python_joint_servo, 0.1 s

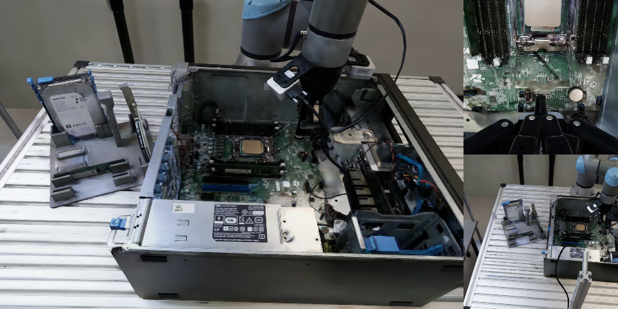R joints 77 -106 144 -128 -90 79, 316 62 87, 0 0 -100, -100 4 0, 0. Camera 763 -112 477, -69 5 -72, 2 100 5
arm.servo_j([1.338, -1.852, 2.507, -2.227, -1.574, 1.377])
arm.gripper.move(0.000)

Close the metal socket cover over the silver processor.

arm.servo_j([1.283, -1.878, 2.507, -2.201, -1.574, 1.323])
